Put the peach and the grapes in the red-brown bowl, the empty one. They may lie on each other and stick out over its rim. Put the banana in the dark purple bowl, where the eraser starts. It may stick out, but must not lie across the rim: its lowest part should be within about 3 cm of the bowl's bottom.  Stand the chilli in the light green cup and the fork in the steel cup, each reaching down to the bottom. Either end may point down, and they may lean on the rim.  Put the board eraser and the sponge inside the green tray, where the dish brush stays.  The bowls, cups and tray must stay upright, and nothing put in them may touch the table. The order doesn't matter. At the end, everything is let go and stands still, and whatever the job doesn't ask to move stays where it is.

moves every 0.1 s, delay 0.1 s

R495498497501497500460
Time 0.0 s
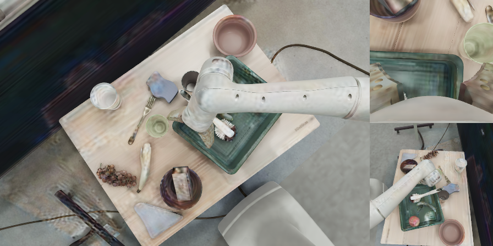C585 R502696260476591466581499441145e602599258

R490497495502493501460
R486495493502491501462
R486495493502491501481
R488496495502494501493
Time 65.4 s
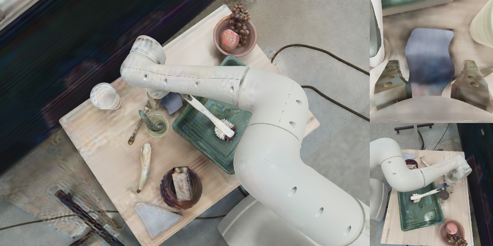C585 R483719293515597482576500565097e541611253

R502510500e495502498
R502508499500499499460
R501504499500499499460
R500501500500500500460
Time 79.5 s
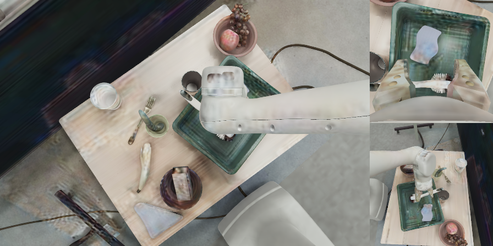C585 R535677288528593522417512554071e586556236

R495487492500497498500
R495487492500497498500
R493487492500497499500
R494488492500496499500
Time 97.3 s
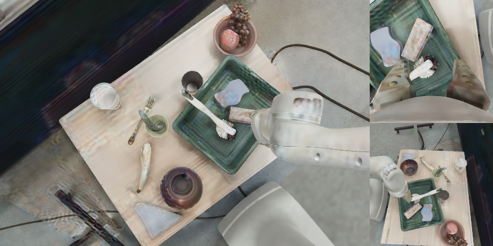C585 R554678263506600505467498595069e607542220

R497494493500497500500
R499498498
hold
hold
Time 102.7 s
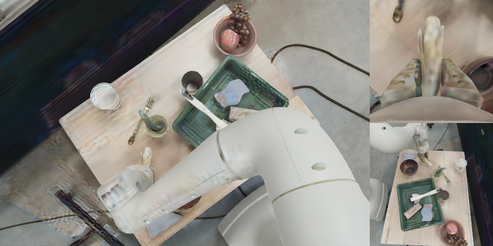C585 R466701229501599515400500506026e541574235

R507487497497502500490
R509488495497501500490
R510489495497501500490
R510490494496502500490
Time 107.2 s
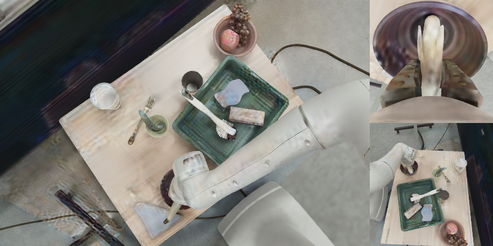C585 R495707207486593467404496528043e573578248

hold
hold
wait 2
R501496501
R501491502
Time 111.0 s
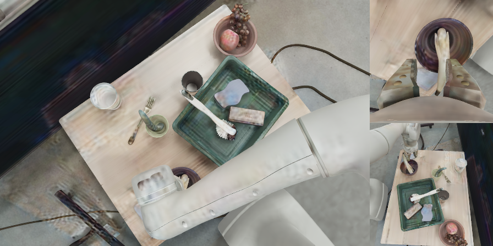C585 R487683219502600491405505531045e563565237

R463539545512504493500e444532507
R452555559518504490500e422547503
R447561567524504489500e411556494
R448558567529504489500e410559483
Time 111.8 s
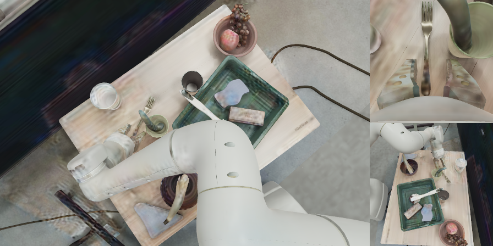C585 R454712265523584549410500543045e517595230

R499504501
R501502500
R501502499
R501502500
R501502500
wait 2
R501507501
R502512503500500499500
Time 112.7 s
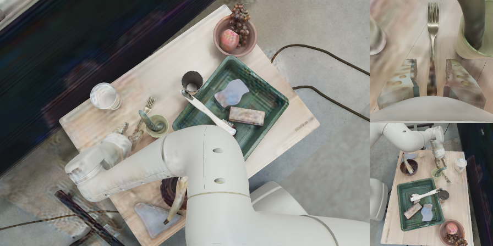C585 R453713265524583550410500543045e514597228

R502513504
R501512504
R501512503
R501511503e494504496
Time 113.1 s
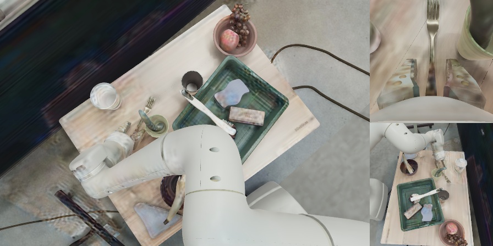C585 R454719266524583550409501542045e513600228

R501509503e494503496
R501505501501500499460
R501503499501500499460
R501503499500501500470
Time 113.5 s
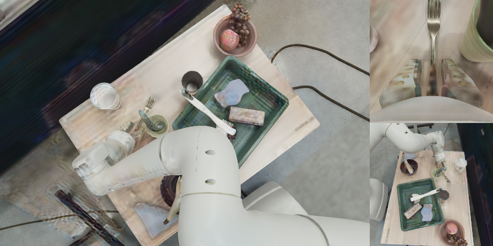C585 R454721268524583551410500543021e512601228

R501502499500501500490
R501496499500500500490
R501491499500500500490
R500485499
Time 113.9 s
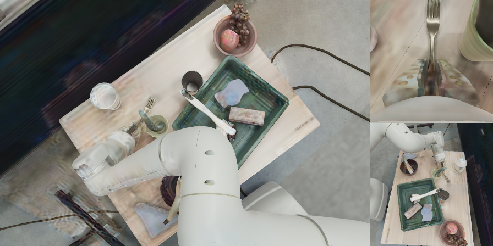C585 R455720267524583551410500543011e512600228

R500483500499502501490
R500483501
R500487502
R500487501500503503490
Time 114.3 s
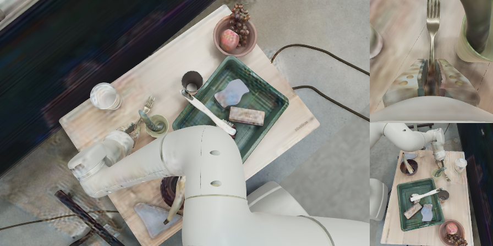C585 R454715267525583550410500544011e513597228

R500486501500504504490
R501483502499505504490e507485500
R500483502499505504490e507485499
R499482503500504505490
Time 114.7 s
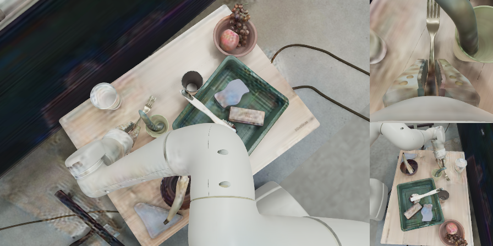C585 R455710267523585548413496549011e516593228

R499484501500504505490
R500484503499504504490
R499484504499504504490
R499484505500505504490
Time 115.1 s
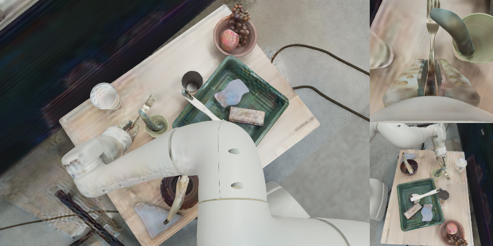C585 R454703268521586546416491554011e519589229

R499483505500505504490
R499483504499504504490
R499483505499504504490
R499484505500504504490
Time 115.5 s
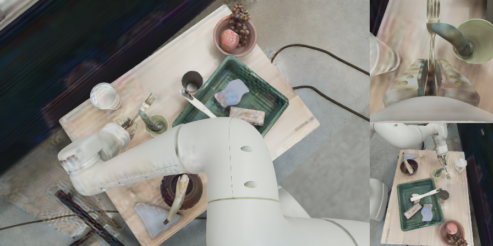C585 R454698270519588544420487559011e522586230

R499485506500504504490
R499485507499504504490
R499485508499505504490
R499485508499505504490
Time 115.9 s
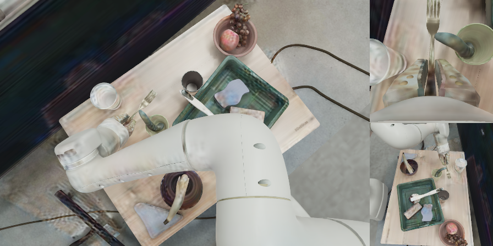C585 R453692272517589543424484563011e525583231

R499485508500504504490
R499484509500504504490e506490499
R498485508500504504490
R498486509500504504490
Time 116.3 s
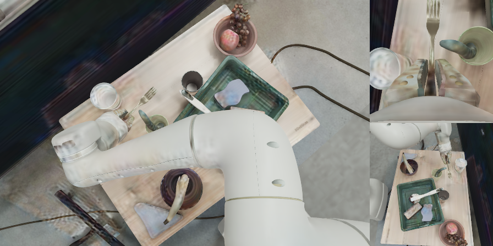C585 R453688275515590541428481567011e527581231

R497487508499504504490
R498486512499505504490
R499487512500505504490
R500487512500504504490
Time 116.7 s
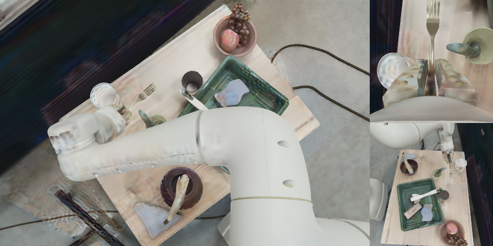C585 R452683278512591540434478571011e529579232

R499486512500504504490
R499487511500504504490
R499492506500503503490
R500496503
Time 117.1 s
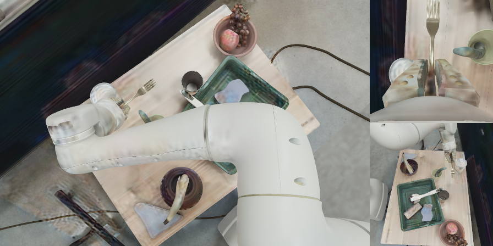C585 R452679281510591539438475574011e531578233

R500498502
R500498501
R500498501
R500498501
R500498501
R500498501
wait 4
R505498505499503503490e509499505
R520494518497512510490e532495518
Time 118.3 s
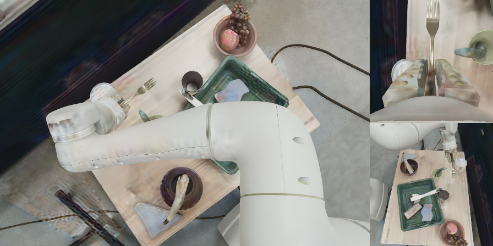C585 R452679282509592539439474575011e534578234

R540486534496522518490e560490528
R553478542496527522490e578486530
R551473538497525521490e576486523
R537479525498517514490e554490512
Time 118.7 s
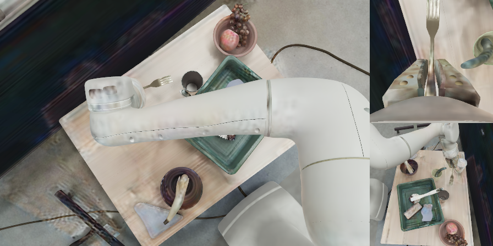C585 R467671295493594533478466591011e554574242

R518490511499507505490e525496505
R505499502
hold
R501502500
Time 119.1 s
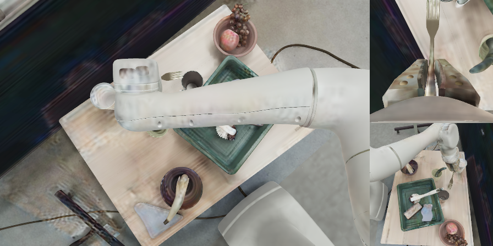C585 R472668298491594533485466593011e564573245

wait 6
R502501501500501502490e505500501
R508503506500505505490e514501504
R518506512499510510490e527502507
R526507516498515514490e540504510
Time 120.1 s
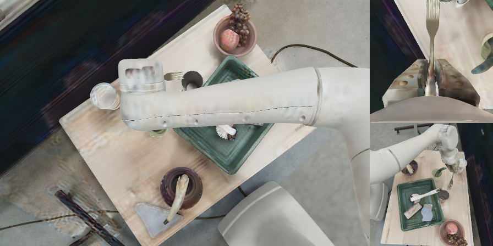C585 R473669299487593533492466593011e568573246

R533505518497518517490e551505510
R535502517496520520490e558506508
R538498516495521522490e562505504
R537493514494521523490e563505500
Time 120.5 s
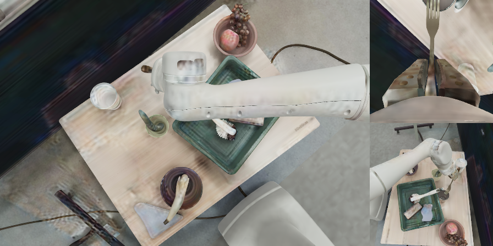C585 R485670306469588535529474592011e590575249

R535488511494519523490e562505496
R531485507495517521490e557504493
R527484505496514518490e548503491
R520486503496510514490e536502492
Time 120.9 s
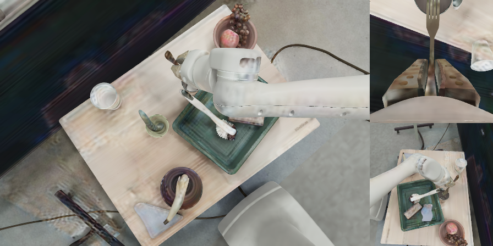C585 R496664309452579539556494582011e610577247

R514491502497506509490e523502494
R506497500499502503490e510501497
R501500499
hold
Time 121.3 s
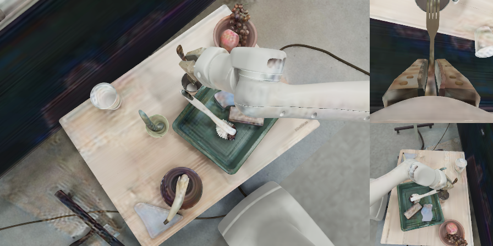C585 R500662309448576539561500580011e618578246

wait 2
R500506499
R500512499
R499516498
R500516499
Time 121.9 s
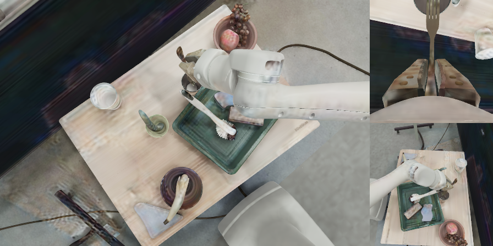C585 R500665309449576539561500579011e617579247

R499511499
R499511499
R498513499
R499517498
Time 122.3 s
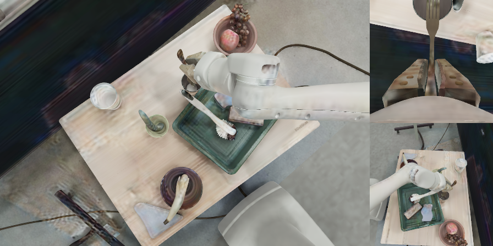C585 R500670309449576540561500579011e617581248

R499516498
R499511498
R499511499
R498513499
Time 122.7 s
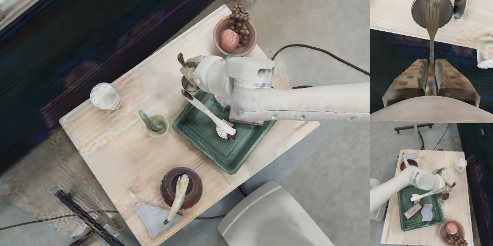C585 R500674309449576540561500580011e616584250

R499516498
R499516498
R499511499
R499511499
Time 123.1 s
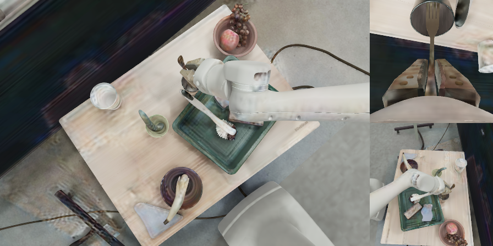C585 R500679309449576539561500579011e616586251

R498513499
R499517498
R499514498
R499513498
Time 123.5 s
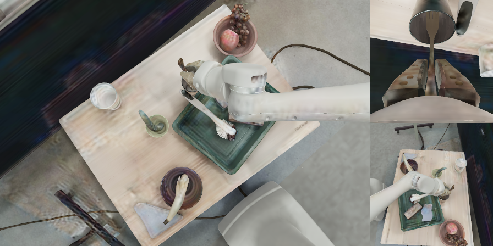C585 R500685309449576539561500580011e615589253

R499514499
R499511498
R499509498
R498509499
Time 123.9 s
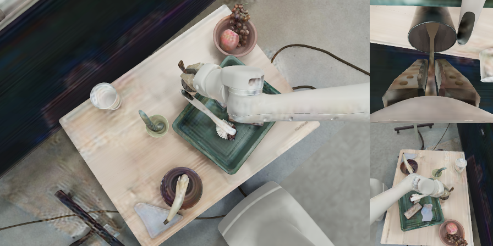C585 R500689309449576539561500579011e615592254

R498507499500500501530
R499503499500500501530
R499500499500500500523
hold
